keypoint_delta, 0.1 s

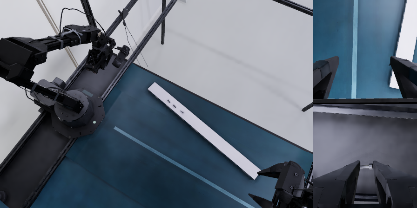R -215 882 531, 0 100 -2, -43 -2 -90, 14. L 288 730 50, -55 78 31, 49 0 87, 62. Camera 950, 0 93 38, 100 0 0

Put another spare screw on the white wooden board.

R572494482503499498501501510 L500500500502501504498500496
